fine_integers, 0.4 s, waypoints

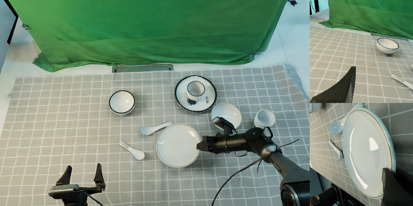R 281 -117 77, 10 68 -72, -11 -71 -69, 8. L 181 296 151, 97 1 -24, 5 -99 13, 99. Camera 30 37 971, 44 2 -90, 1 -100 -2
28054,-11730,7664,-23732,1831,-670,771,18141,29575,15145,24125,1843,18824,9920

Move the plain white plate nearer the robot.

21339,-24429,8594,-22803,7254,-2925,0,18144,29576,15155,24120,1847,18826,9920
